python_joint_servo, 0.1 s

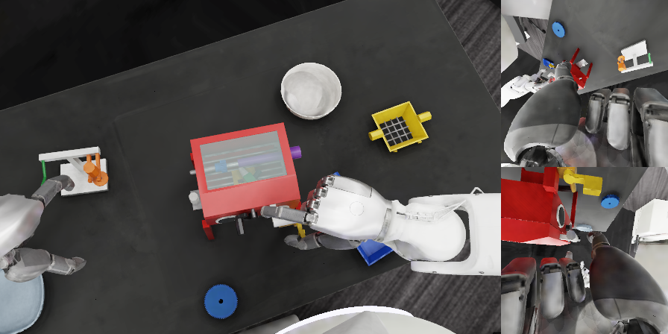R joints 62 -67 -12 122 -128 -34 -15, 352 -51 191, 36 62 -70, -69 -32 -64, 53, tips -56 -63 201, -52 -124 201, -24 -75 100, -4 -78 94, 14 -85 84. L joints 91 -80 5 112 -89 41 -3, 440 250 280, -2 -21 -98, 99 -11 0, 96, tips -63 45 199, -65 159 197, -22 76 100, -2 78 94, 15 87 84. Camera 225 53 964, 29 -11 -95, -37 -93 0
right.servo_j([1.083, -1.162, -0.215, 2.134, -2.243, -0.598, -0.260])
right.gripper.move(0.053)
right.move_thumb(-0.056, -0.063, 0.201)
right.move_index(-0.052, -0.124, 0.201)
right.move_middle(-0.024, -0.075, 0.100)
right.move_ring(-0.004, -0.078, 0.094)
right.move_little(0.014, -0.085, 0.084)
left.servo_j([1.589, -1.389, 0.086, 1.949, -1.548, 0.721, -0.045])
left.gripper.move(0.096)
left.move_thumb(-0.063, 0.045, 0.199)
left.move_index(-0.065, 0.159, 0.197)
left.move_middle(-0.022, 0.076, 0.100)
left.move_ring(-0.002, 0.078, 0.094)
left.move_little(0.015, 0.087, 0.084)

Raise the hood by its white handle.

right.servo_j([0.941, -1.184, -0.177, 2.123, -2.314, -0.759, -0.349])
right.gripper.move(0.055)
right.move_thumb(-0.056, -0.064, 0.201)
right.move_index(-0.052, -0.123, 0.201)
